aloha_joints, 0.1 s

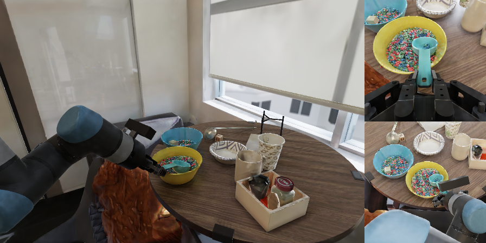R joints -236 -78 144 -186 -60 -40, 459 -228 96, 66 -9 -75, -14 -99 0, 20. Camera 85 -599 462, 74 55 -38, 58 -81 -4
[-4.127, -1.365, 2.510, -3.246, -1.054, -0.702, 0.24]

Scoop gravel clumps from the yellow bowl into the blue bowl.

[-4.116, -1.464, 2.372, -2.845, -1.101, -0.881, 0.00]
